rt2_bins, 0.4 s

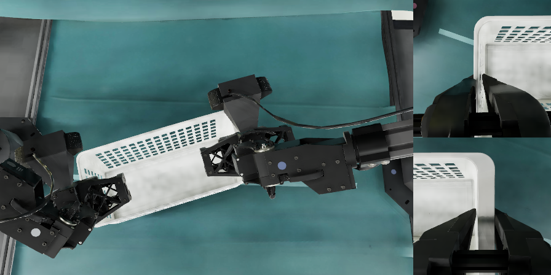R 21 -47 154, 40 12 -91, 30 -95 0, 17. L -70 223 155, 40 13 -91, 33 -94 1, 4. Camera -164 5 810, 29 2 -96, 2 -100 -1

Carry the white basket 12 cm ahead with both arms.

0 143 128 130 128 128 128 255 143 128 131 128 128 128 255
